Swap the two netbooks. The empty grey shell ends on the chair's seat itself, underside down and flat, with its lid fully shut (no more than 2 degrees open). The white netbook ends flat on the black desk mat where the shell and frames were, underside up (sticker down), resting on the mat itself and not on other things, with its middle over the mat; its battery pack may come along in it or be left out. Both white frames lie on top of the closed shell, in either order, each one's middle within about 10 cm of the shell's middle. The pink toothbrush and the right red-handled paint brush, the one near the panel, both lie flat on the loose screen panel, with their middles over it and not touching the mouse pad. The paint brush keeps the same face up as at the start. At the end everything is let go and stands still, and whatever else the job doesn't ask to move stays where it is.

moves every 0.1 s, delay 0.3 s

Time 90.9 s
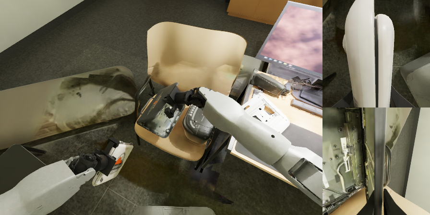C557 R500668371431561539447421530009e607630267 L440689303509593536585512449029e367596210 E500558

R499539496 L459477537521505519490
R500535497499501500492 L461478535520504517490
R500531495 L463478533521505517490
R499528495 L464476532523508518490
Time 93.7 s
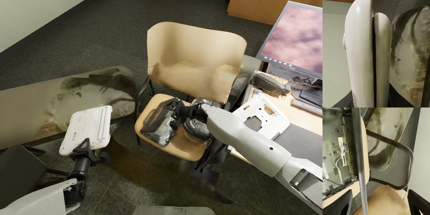C557 R507683366430559540449419530071e611633260 L418669319490523597509597478029e364588206 E500558

R504504497 L499477498515499504490
R505507497 L500482497512499503490
R505508497 L499480500512499503490
R505508497 L498475503513500504490
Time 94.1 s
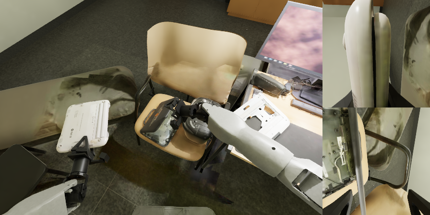C557 R507681366430559540449419530071e612632260 L417666320490512599504599488029e366593201 E500558

R505508497 L498472504514500504490
R504506498 L499474504513500503490
R502504498 L499480503510500502490
R501503499 L499487501506500502490
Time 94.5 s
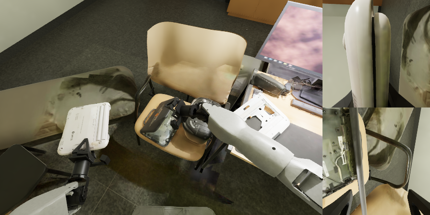C557 R507682366431560540449420531071e612632260 L417666319490511599503599490029e367594200 E500558

L500494500503500501490
L500498499
hold
hold
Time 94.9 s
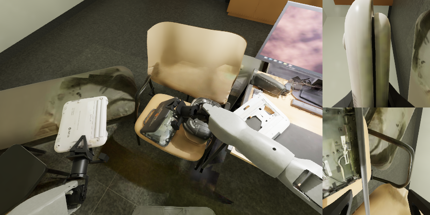C557 R508683366431561540448420531071e612632259 L417661320490503599501600497029e366593200 E500558

hold
hold
hold
R496500502500502497480
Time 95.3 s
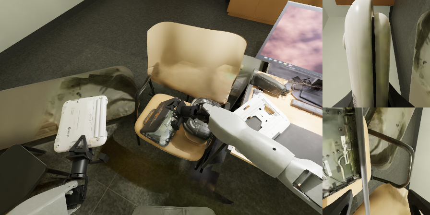C557 R508683366431561540448420531071e612632259 L417661320490502599501600498029e366593200 E500558

R491499504500504495480
R482496508500507492460
R473494509499509490461
R466498509500509493463
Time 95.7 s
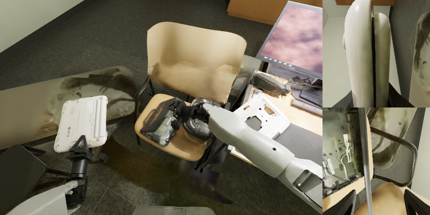C557 R509684367436564542446423535049e610633260 L417661320490502599501600498029e366593200 E500558

R466505508501508496483
R471519503499507497500
R478529500498507496500
R488532494498507497500
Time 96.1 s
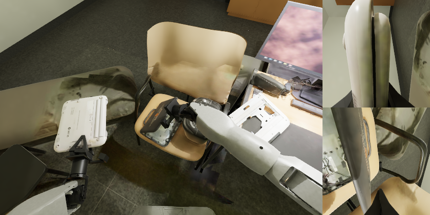C557 R499684369449571549443429542000e601635263 L417661320490502599501600498029e366593200 E500558

R498533490498507497500
R509535485497509496500
R514535483497510496500
R514534482496510496500
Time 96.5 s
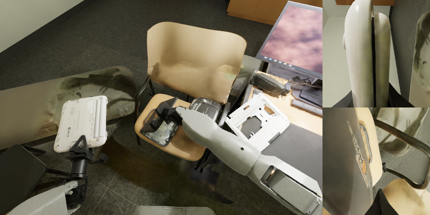C557 R493695368457574551445433550000e592638262 L417661320490502599501600498029e366593200 E500558

R515536481495511496500
R512538482495511496500
R507538483495511496500
R504540484495511496500
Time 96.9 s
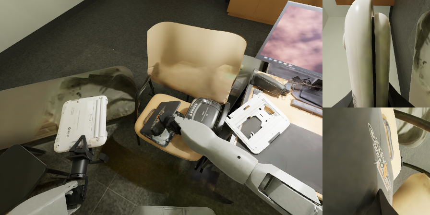C557 R501707363469578554450438561000e590641257 L417661320490502599501600498029e366593200 E500558

R500540485495511497500
R498533489496507498500
R496525492497504499500
R497516497
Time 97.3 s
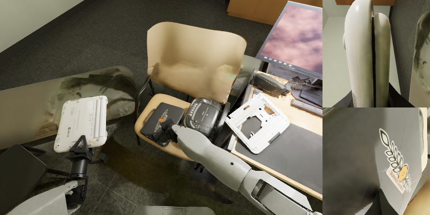C557 R504721359482583553458445572000e585644253 L417661320490502599501600498029e366593200 E500558

R498512499
R499509499
R499508499
R499506499
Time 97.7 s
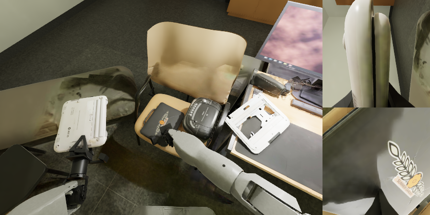C557 R503729357485584551460447575000e579645252 L417661320490502599501600498029e366593200 E500558

R499505499
R499505499
R500504500
R500504499
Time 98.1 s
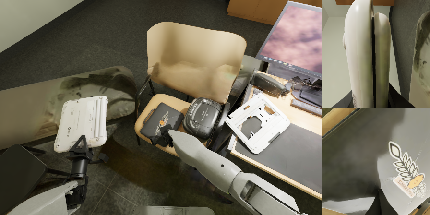C557 R503730357485584552461447575000e579645252 L417661320490502599501600498029e366593200 E500558

R500504499
R500504499
R500504499
R500504499
R500504499
R500504500
R500504499
R500504499
R500504499
R500504499
R500492499
R500480499
R501464500502497501514
R503452504505494503506
R509452506508490505507
R513457506511486506500
R515460505512485506507
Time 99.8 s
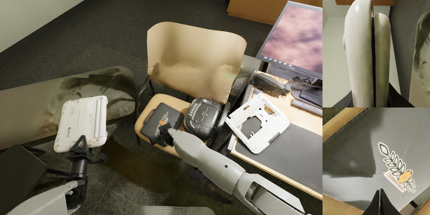C557 R502718355481583552459445573008e586644251 L417661320490502599501600498029e366593200 E500558

R515463502510485506506
R514463503510485506509
R512459504511486507506
R513460504509488507508
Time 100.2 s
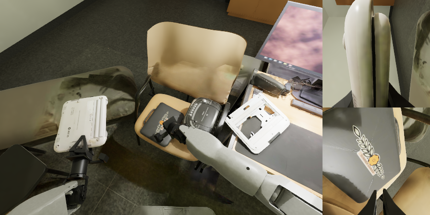C557 R505702357463573557451432555011e601641250 L417661320490502599501600498029e366593200 E500558

R514462503508489507505
R516465503506492507508
R517466502504495507505
R519470499502499507507
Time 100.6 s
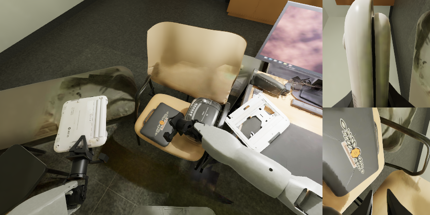C557 R509687356445561557450421537020e614637248 L417661320490502599501600498029e366593200 E500558

R519472497500501507505
R521479493497504507506
R523482492495506508500
R524485490492510508506
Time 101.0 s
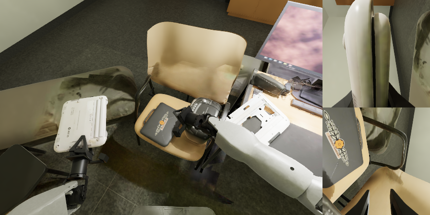C557 R517673358438553558458415533029e623632246 L417661320490502599501600498029e366593200 E500558

R526487489490512507500
R526487489489513507506
R526487489489513508500
R527488489489513508505
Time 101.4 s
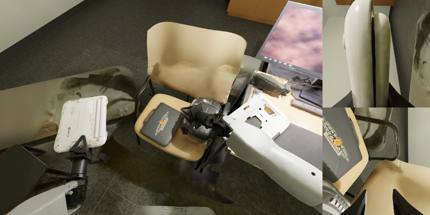C557 R526665355439552560473415546035e630630239 L417661320490502599501600498029e366593200 E500558

R527489488489513508500
R526489488488514508505
R526488488488514507500
R525488488489513507506
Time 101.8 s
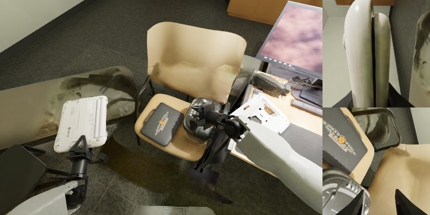C557 R537659352445555563493422562041e634629232 L417661320490502599501600498029e366593200 E500558

R526487489489513508500
R526490488489513508505
R526492486489513508500
R526496483488513508500
